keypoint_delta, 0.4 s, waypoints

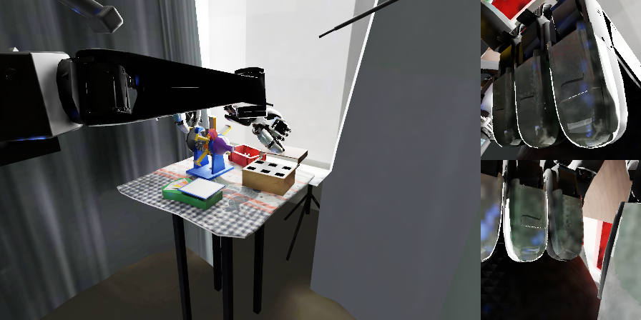R 140 321 905, 0 100 0, -51 0 -86, 14, tips 52 93 64, 58 55 70, 21 78 1, 33 77 -15, 45 76 -30. L -187 271 1003, 47 82 -33, 57 1 82, 15, tips 29 -100 67, 31 -62 74, 12 -85 1, 27 -83 -11, 43 -81 -24. Camera 416, 0 37 93, 100 0 0

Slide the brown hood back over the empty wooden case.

R500500500493500488507500512t500500500i500500500r500500500 L502500499492499486508499511t500500500l500500500
